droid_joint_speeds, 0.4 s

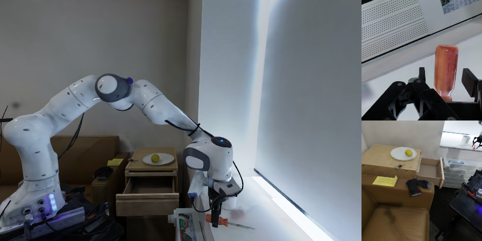R joints -38 52 -22 -88 40 133 -12, 412 -564 247, 17 10 -98, 92 33 19, 55. Camera -200 -848 732, 79 60 -13, 61 -79 2

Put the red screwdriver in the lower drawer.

[-0.02, -0.01, 0.02, -0.01, -0.03, 0.02, 0.02, 0.39]
